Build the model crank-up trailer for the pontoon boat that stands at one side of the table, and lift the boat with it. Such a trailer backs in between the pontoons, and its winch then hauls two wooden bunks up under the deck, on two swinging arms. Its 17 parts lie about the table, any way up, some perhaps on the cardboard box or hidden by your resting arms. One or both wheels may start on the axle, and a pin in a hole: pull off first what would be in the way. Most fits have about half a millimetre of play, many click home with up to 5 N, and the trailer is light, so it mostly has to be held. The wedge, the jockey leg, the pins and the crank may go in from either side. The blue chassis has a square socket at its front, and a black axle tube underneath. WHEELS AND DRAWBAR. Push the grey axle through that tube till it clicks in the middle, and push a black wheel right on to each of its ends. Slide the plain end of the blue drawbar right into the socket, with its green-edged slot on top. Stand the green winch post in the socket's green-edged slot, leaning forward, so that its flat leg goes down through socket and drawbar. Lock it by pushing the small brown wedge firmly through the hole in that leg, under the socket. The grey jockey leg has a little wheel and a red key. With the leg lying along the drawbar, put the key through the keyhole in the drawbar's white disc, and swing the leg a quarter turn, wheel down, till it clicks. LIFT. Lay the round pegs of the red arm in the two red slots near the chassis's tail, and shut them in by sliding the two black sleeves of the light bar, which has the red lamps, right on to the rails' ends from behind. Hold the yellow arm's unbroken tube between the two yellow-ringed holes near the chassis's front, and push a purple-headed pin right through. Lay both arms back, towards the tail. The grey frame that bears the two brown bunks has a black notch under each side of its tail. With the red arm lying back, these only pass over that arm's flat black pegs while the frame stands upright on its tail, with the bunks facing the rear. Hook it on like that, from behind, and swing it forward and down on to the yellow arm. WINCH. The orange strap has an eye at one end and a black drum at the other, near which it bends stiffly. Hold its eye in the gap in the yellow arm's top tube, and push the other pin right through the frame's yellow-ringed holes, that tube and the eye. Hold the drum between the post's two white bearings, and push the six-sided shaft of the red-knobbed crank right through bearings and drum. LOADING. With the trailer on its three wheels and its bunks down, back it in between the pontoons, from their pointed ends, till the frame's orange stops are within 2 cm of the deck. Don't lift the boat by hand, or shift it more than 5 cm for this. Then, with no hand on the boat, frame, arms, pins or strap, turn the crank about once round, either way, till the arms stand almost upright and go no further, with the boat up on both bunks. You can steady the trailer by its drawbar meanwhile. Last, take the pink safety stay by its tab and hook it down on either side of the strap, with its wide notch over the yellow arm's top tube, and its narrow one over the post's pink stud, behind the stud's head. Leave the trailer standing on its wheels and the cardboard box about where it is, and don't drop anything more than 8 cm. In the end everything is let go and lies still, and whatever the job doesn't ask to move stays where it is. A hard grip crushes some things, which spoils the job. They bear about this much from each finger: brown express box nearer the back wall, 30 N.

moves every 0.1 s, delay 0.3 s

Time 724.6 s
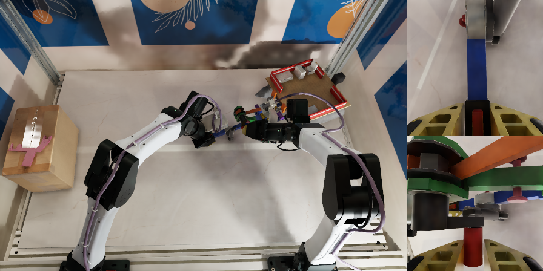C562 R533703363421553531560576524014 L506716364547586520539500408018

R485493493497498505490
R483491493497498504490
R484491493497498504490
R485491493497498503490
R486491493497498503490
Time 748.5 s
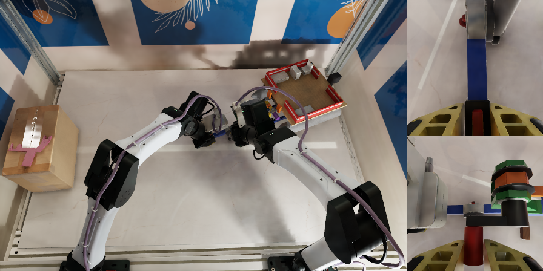C562 R527694361477577560593500536014 L506716364546586520538501408018

R501504496
R501504496
R501504496
R501504496
R501504496
R501504496
R501503496
R501503497
R501503497
R501503497
R501503497
R501503497
R501502497
R501502497
R501502498
R501502498
R501502498
R501502498499500500517
R501502498499500500517
R503501499500502499511
R507501501500504497500
R508501502501504497500
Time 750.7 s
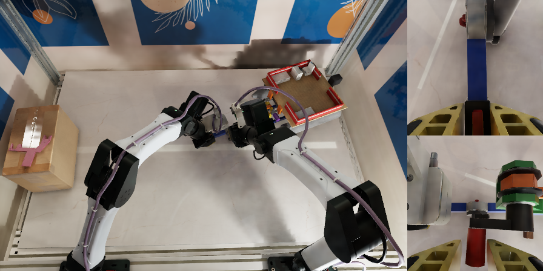C562 R525694360474578557592502539025 L506716364547586520538500408018

R507500502501504497500
R506500502501504498500
R506500502501504498500
R508492496500503498500
R510483489
R510475484
R509465483503502501500
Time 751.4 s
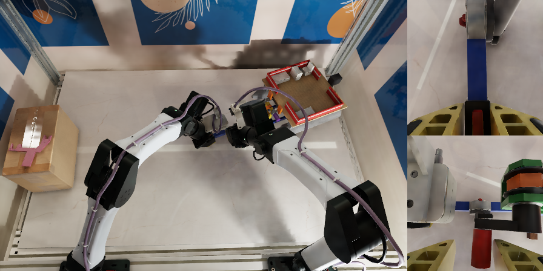C562 R525695359475578557592501540031 L507716364547586519538500408018

R506467488504502502500
R504476493503501502500
R503486498
R502488499 L500499501500500500515
R501487501503501502500 L500499501500500500515
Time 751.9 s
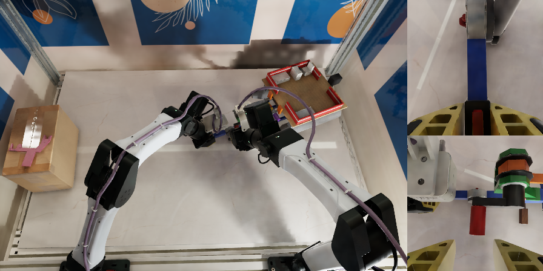C562 R528690354477580556592500539031 L507716364547586519538500408018

R501486502503501502500 L500499502500499500511
R501486502503501502500 L501495508503499498500
R501487502503501502500 L502491512505498497500
R500489503503501502500 L502490512505498497500
R500492503 L498484512505498497500
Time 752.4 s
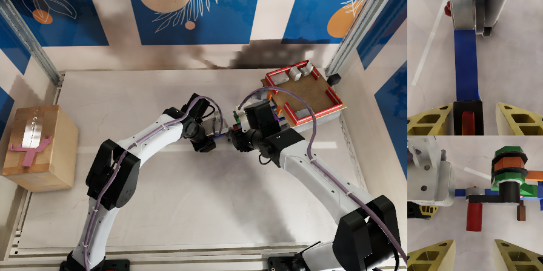C562 R529690353477580555592500539031 L506719361545588514537496407032

R500495504 L494479512505498497500
R500496504 L492476510505498497500
R500497503 L493474508505498497500
R499498502 L492471508505498497500
L493466508506499497500
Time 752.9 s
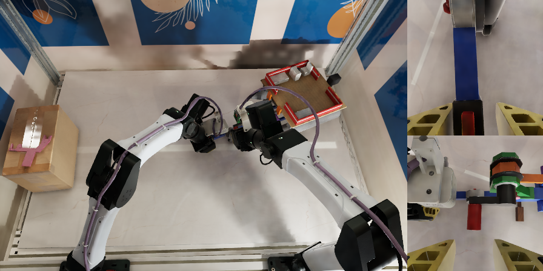C562 R529688353476579557592500538031 L506719360544589514537496407032

L493462508506499496500
L492460507506499496500
L491460506506499497500
L491462505505499497500
L493466505505499497500
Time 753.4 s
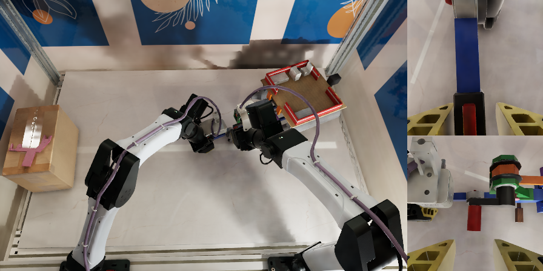C562 R529687353476579557592500538031 L504719360544589514538496407032

L494470506505499497500
L494472506505499497500
L494472506505499497500
L494471507505499497500
L495471507505499497500
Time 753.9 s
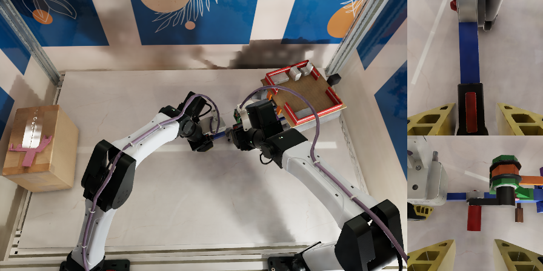C562 R529687353476579557592500538031 L504716360545588514538496407032

L497473507505500497500
L499481505504500498500
L500491502
hold
hold
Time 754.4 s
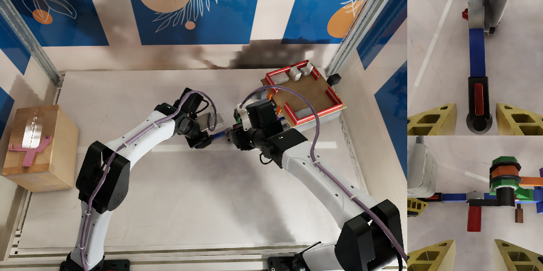C562 R528687353476578557592501538031 L502710361546587517538498408032

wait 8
R502493494 L496492499
R504484487 L492483497
R515478491498500501500 L484476496500496500500
R525475495497501502500 L478469495501493500500
R532480503494500503500 L473469495502488499540
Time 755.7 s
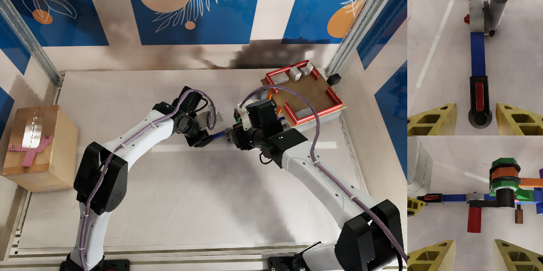C562 R528686353476578558592501538031 L502709361546587518538498408032

R535489506491498504500 L470478492500484500540
R528496505489495504500 L470491493498482501521
R524501506488493504500 L471497497499480502500
R522507507486492505500 L470497499500479502500
R524508507485492506500 L470493500501478501500
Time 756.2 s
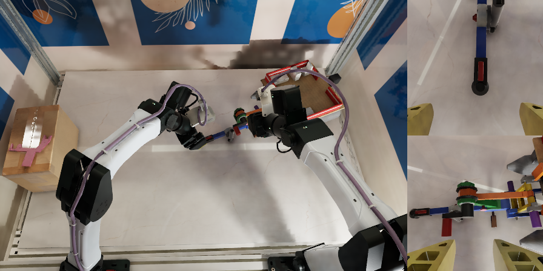C562 R541673359477574563595504530031 L495698359546586522545499411071

R524505507486492507500 L470488503503477500500
R522503506486492507500 L470487505504477500500
R521503506486492508500 L470489505504477500500
R521504506486492508500 L468491504504476500500
R522506505485492509500 L466492502504475500500
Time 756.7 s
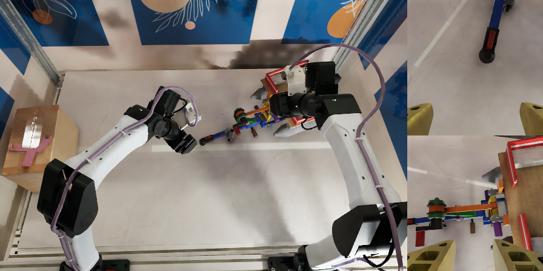C562 R555666369473576559595512529031 L484696354539588527563496422072

R515510500485492509500 L470492503504477500500
R510511497485493509500 L467490504504475500500
R507512495485493509500 L463489503504473501500
R501514492487493508500 L457490500503470501500
R495518488488493507500 L454490498503468501500
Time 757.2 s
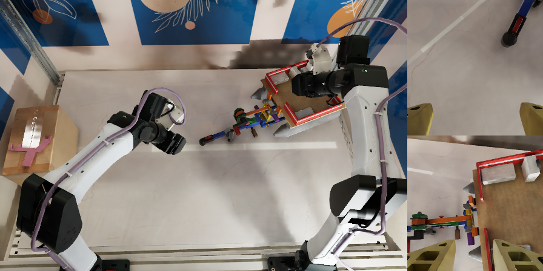C562 R569659378469577556594518528031 L474692352532588536579496439072

R490522484488493506500 L453491496502468502500
R489519487490494506500 L452494494501468502500
R490518490491494505500 L451496491500468502500
R491517491492495505500 L450498489499467503500
R492515493493496504500 L450498488499467503500
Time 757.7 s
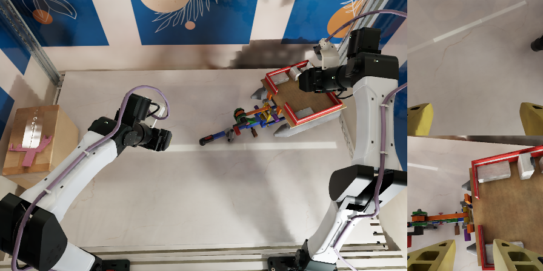C562 R572658379465578552593523528031 L461686351520586547594496466072

R495510495495497503500 L450498488499467503500
R497506496497498502500 L449499487498467503500
R499504498 L448498486498468503500
L449498485498468504500
L449497485499468504500
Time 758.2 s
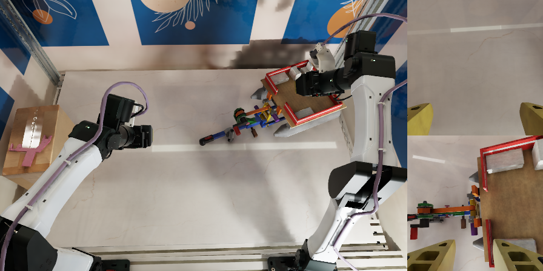C562 R570662377460580545591528531031 L446682349504586551600495500072

L450496485499468504500
L450494485499468504500
L450492485500468504500
L451489486501468504500
L451487487502468504500
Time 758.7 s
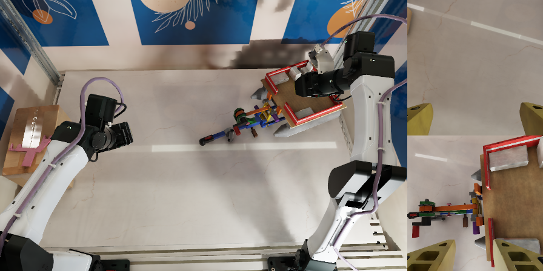C562 R570662377459580544590529531031 L430681344487588546594496534072

L451487486501468504500
L452488485501469505500
L452490485500469505500
L453493484499469505500
L452494484498469505500
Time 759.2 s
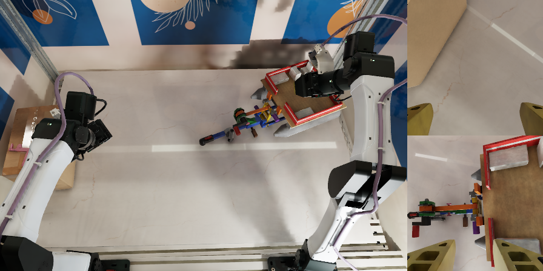C562 R570663377459580544590529531031 L414678341473588538576496565072

L453497485497469505500
L453500485495469505500
L455502484495470505500
L459502484495473505500
L467502485495478505500
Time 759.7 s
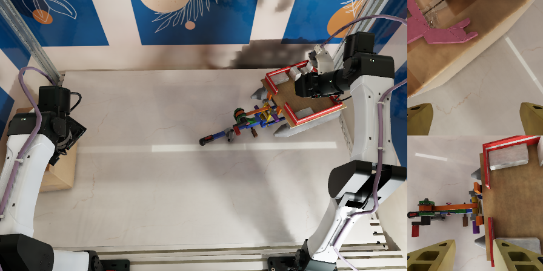C562 R570663377459580544590529531031 L398673337462588528549493587072

L471502487495481505500
L474503488495483505500
L476504489495484505500
L478504489495486505500
L482504491495489505500
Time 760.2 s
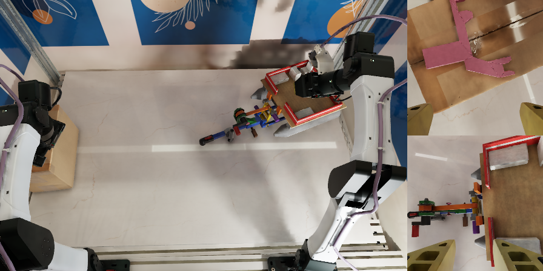C562 R570663377459580544590529531031 L387672334456588517525493597072

L482505491494490505500
L482505491494490505500
L481506491494489505500
L482506491494490505500
L485505492494492505500
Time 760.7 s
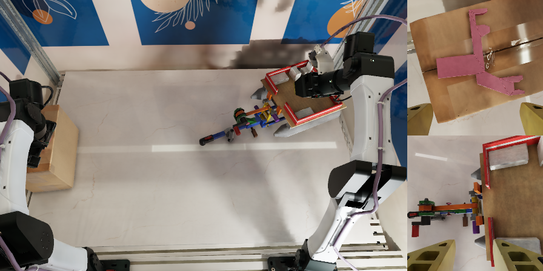C562 R570663377459580544590529531031 L382672333455589512514493599072

L488504492494494505500
L490504493495495505500
L490504493494495505500
L490504493494495505500
L490504493494495505500
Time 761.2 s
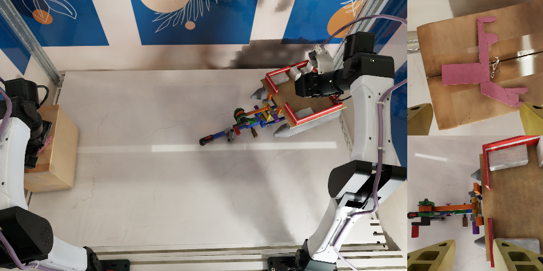C562 R570663377459580544590529531031 L380672332455589509508494599072

L491504494495496505500
L493502495497498504500
L496500497498499502500
L498501498
hold
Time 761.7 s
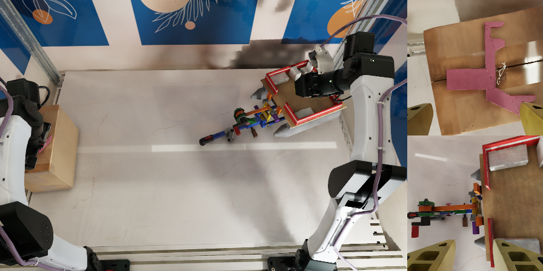C562 R570663377459580544590529531031 L378673331452588505505498600072

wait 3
L497507501
L494513501
L495513501
L494516503
L494514507502502500500
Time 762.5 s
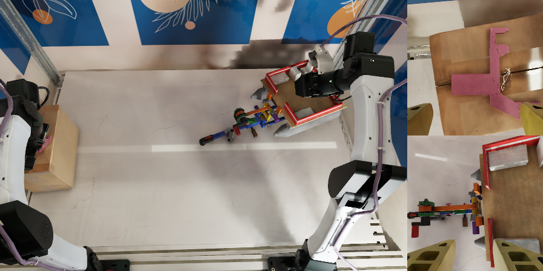C562 R570663377459580544590529531031 L377674330451587502504499600072

L493515508503503500500
L494513508503503500500
L496510509503503500500
L496508509504503500500
L496509509503503500500
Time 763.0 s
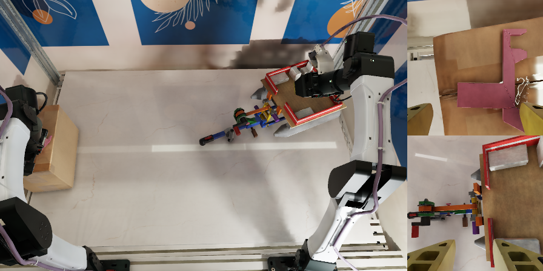C562 R570663377459580544590529531031 L374678328451587499502502600072

L496511508503503500500
L496511508503503500500
L497509508503503500500
L499506508503503500500
L500504508503503500500
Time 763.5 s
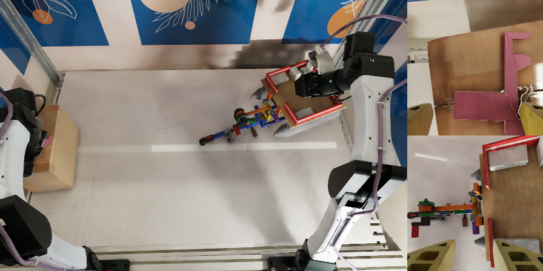C562 R570663377459580544590529531031 L373681328451587499502502600072

L500504508503503500500
L500504507503503499500
L501504507503503499500
L501503506502502499500
L502503504
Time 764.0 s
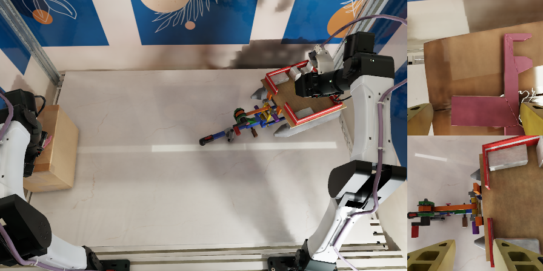C562 R570663377459580544590529531031 L372682328450587500502501600072

L502502503
L503502502
L503502501
L503502500
L503502500
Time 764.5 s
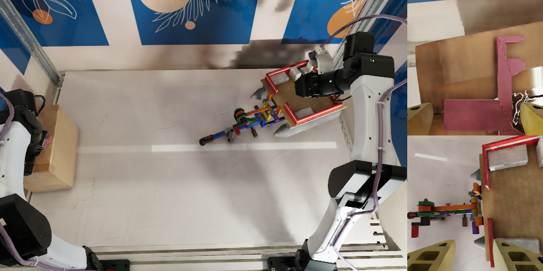C562 R570663377459580544591529531031 L371682330450586502504500600072

L502502500
L502502500
L502501500
L502501500
L502501500
L502501500
L502501500
L502501500
L502501500
L502501500
L503502500
L504502500501501499500
L503502500
L503502500
L502502500
L502502500
L502502499
L502502499
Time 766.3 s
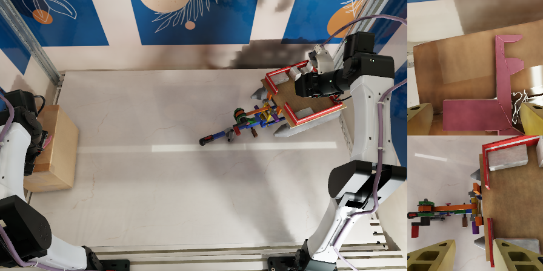C562 R570663377459580544591529531031 L372682330450586503505499600072

L502502499
L502502500
L502502499
L502502499
L502502499
L502502499
L502502499
L502502499500499498460
L501502499500499498460
L501502500500499499460
L501502501500499499460
L501502501500499499460
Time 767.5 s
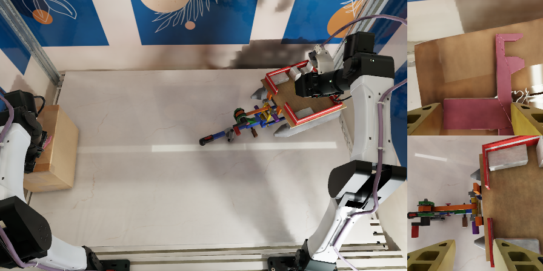C562 R570663377459580544591529531031 L372682330450587503505499600055

L500495500
L501488500
L501481501
L499475500
L496477497498500503490
L492479495498499506490
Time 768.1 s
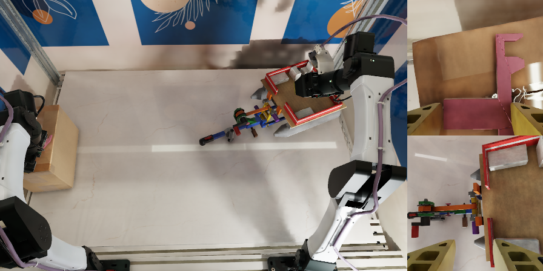C562 R570663377459580544591529531031 L373682330452588505505497600055

L490482494497499507490
L489482495498499508490
L488481496498499509490
L488481497499499509490
L488483496499499509490
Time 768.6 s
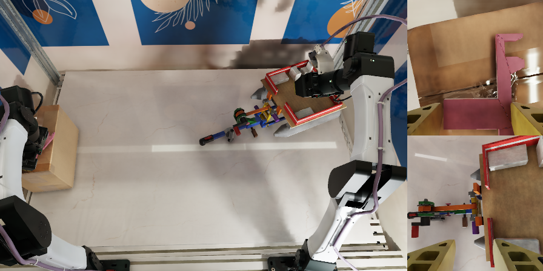C562 R570663377459580544591529531031 L375681331458591505506497600055

L488488495498498509490
L490492494497499507490
L492493496498499506490
L494495498499499504490
L497498499
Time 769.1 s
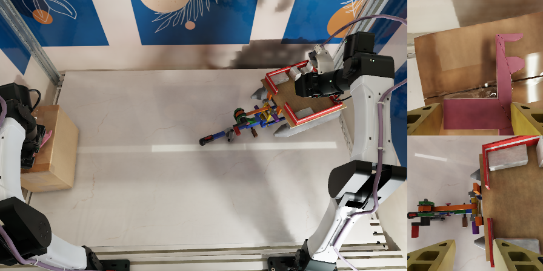C562 R570663377459580544591529531031 L374678331456589505505497600055

L498499500
hold
hold
hold
L512497504501501500490
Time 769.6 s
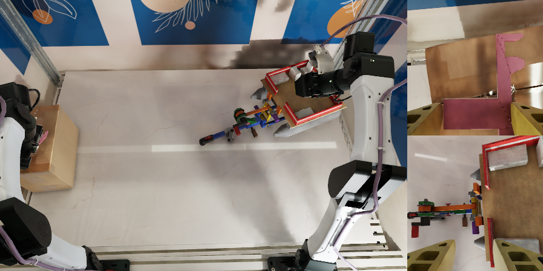C562 R570663377459580544591529531031 L372676330451587503504499600055

L523494506501502501490
L535493509503504502490
L542492510505504503490
L537492506506502503490
L537490504509503504490
L537489502512504505490
L538490502513505505490
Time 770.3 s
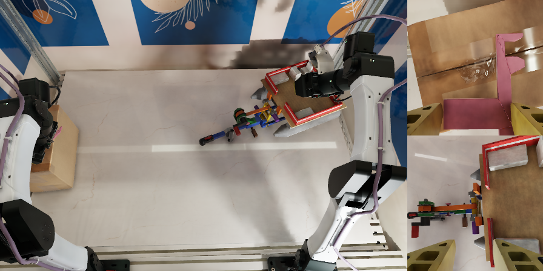C562 R570663377459580544591529531031 L383675335450586508512498599055

L538491507516507505490
L538492513520509505490
L529494512518506504490
L530491514521508503490
L532489517524509503490
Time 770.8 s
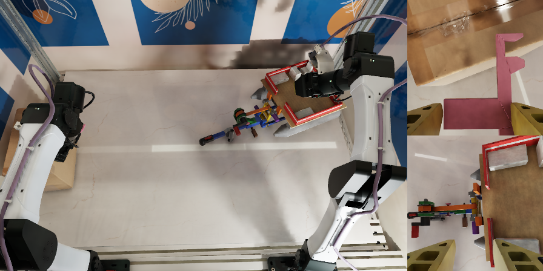C562 R570663377459580544591529531031 L399672336447582522525490596055

L538490518526512503490
L540487520528513501490
L539486522530512500490
L539485522530513499490
L540484522530514497490
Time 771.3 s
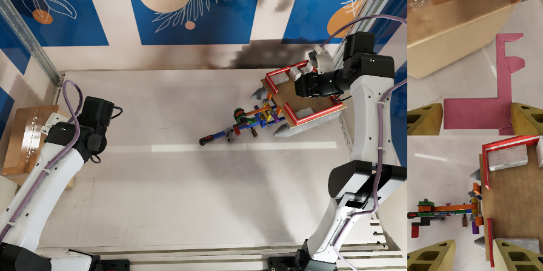C562 R570663377459580544591529531031 L414672339449573545541475588055

L541482522530515496490
L542480522530516495490
L544478522530517494490
L545477522529518495490
L547475521529520496490
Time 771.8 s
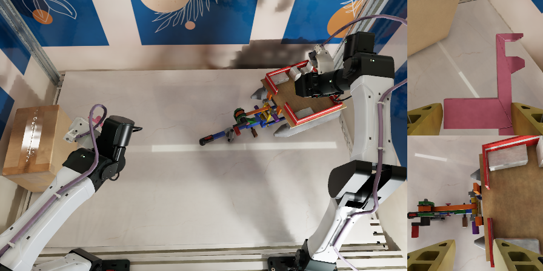C562 R570663377459580544591529531031 L429673344460558571557455569055

L548473520527521498490
L549472518526522500490
L551472518525523503490
L553477516523524506490
L552482515520524510490
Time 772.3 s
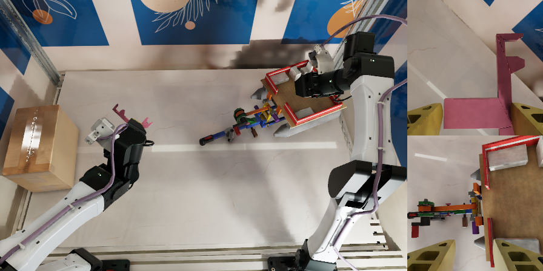C562 R570663377459580544591529531031 L443672349477539589570443543055

L552480513520523512490
L550478511520522513490
L550478508519521515490
L547479506518519517490
L546479506518517518490
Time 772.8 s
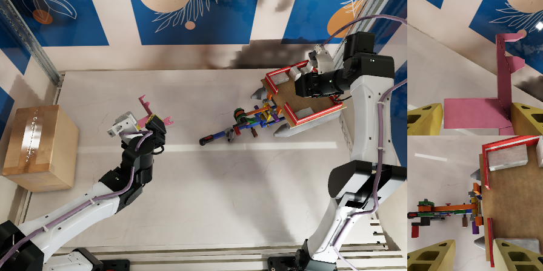C562 R570663377459580544591529531031 L459670355494521598586451516055

L545476506518515519490
L544472506518514519490
L543468506518513518490
L541468505517511518490
L540472505516510520490
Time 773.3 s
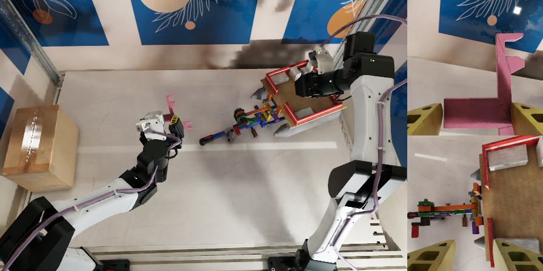C562 R570663377459580544591529531031 L473672358506513599597478497055

L539475504515509521490
L536478504514507521490
L534478503513506521490
L533479503512505521490
L531479503512504522490
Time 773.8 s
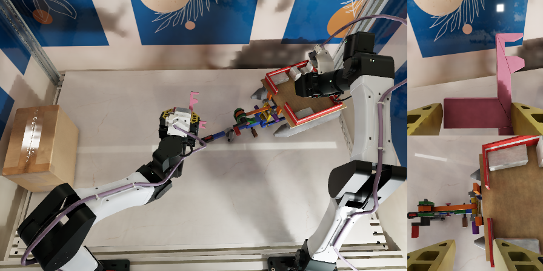C562 R570663377459580544591529531031 L486669362512507599599510487055

L531482503511503522490
L530486503510502523490
L531489503510502524490
L531490504509502524490
L529492503508502524490
